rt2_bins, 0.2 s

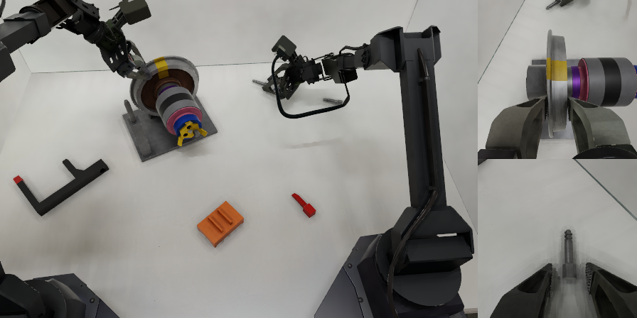R 602 -193 13, 46 63 -63, 80 -60 0, 30. L 514 124 182, 13 -47 -87, -95 -30 1, 23. Camera -119 -3 715, 56 -8 -83, -15 -99 -1

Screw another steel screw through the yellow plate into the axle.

0 128 129 128 127 127 129 157 127 127 129 126 129 129 253
